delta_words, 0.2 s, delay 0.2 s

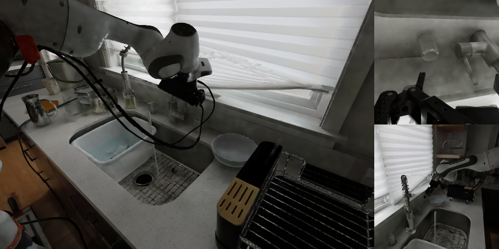R 1 343 758, 4 86 50, -83 -26 50, 84. Camera 543, -1 52 85, 100 1 0

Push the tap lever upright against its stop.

R up 2 away 3 tipaway 1 ccw 1
